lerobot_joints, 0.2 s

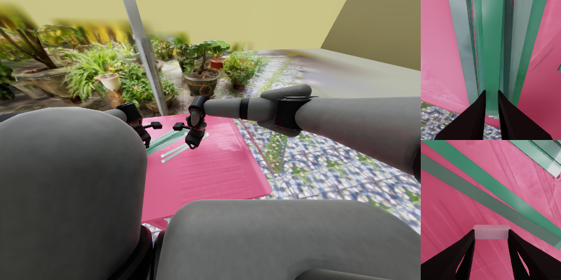R joints -66 -5 -74 -70 55 64 -13, 475 144 35, 8 21 -98, 95 -31 1, 43. L joints -38 68 -41 -102 3 58 -62, 475 396 26, 0 1 -100, -74 -67 -1, 16. Torso joints 280. Base. Camera 67 62 500, 69 -1 -73, 0 -100 1
{"right_j1.pos": -66.4, "right_j2.pos": -4.8, "right_j3.pos": -74.5, "right_j4.pos": -69.5, "right_j5.pos": 54.8, "right_j6.pos": 64.3, "right_j7.pos": -12.6, "right_grip.pos": 48, "left_j1.pos": -38.5, "left_j2.pos": 67.8, "left_j3.pos": -41.3, "left_j4.pos": -101.7, "left_j5.pos": 3.3, "left_j6.pos": 58.1, "left_j7.pos": -62.5, "left_grip.pos": 18, "t1.pos": 280.0, "forward.pos": 0.0, "left.pos": 0.0, "turn_left.pos": 0.0}

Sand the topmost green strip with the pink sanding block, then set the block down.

{"right_j1.pos": -69.1, "right_j2.pos": 2.0, "right_j3.pos": -74.2, "right_j4.pos": -79.0, "right_j5.pos": 55.1, "right_j6.pos": 59.5, "right_j7.pos": -11.3, "right_grip.pos": 0, "left_j1.pos": -40.6, "left_j2.pos": 68.8, "left_j3.pos": -41.3, "left_j4.pos": -103.2, "left_j5.pos": 3.4, "left_j6.pos": 59.3, "left_j7.pos": -64.1, "left_grip.pos": 0, "t1.pos": 280.0, "forward.pos": -0.2, "left.pos": 0.1, "turn_left.pos": 0.0}
